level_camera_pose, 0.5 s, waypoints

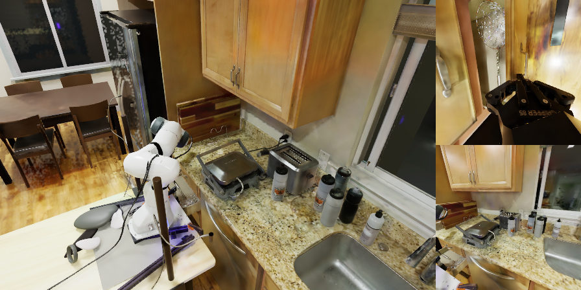R -396 1309 1419, 47 87 15, -76 48 -43, 0. Camera 1085, 0 54 84, 100 0 0
R401827605547587515424548457000

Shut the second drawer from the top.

R423829616570568522440572465000
